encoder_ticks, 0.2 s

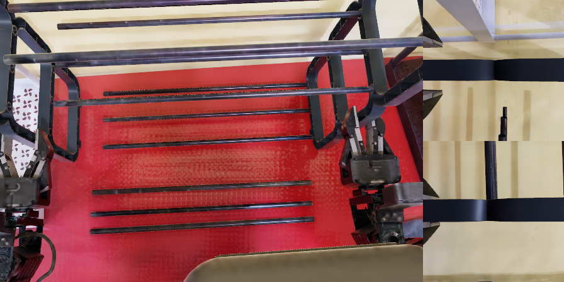R joints 44 -23 11 -126 -9 -14 -22, 342 -218 259, 100 0 1, 0 -100 -4, 23. L joints 54 56 -2 -116 34 -37 28, 335 364 255, 100 0 -1, 0 -100 0, 52. Camera 164 50 902, 22 -1 -97, -5 -100 0
2552,1790,2173,613,1940,1886,1794,23,2664,2680,2025,733,2435,1625,2365,52

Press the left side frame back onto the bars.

2552,1790,2173,613,1940,1886,1794,0,2643,2681,2018,733,2437,1635,2367,10
